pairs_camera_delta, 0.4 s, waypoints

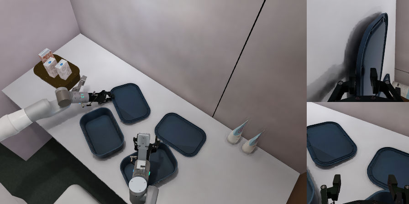R -26 151 1000, 10 -58 81, 99 10 -5, 69. L -230 -25 1297, 79 -1 62, 48 -63 -62, 21. Camera 1120, 0 -53 -85

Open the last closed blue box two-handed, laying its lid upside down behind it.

R: position x=+0 y=+0 z=+0 | L: position x=-26 y=+6 z=-10 rotation rx=-0.1 ry=-0.1 rz=-0.2 grip=+1
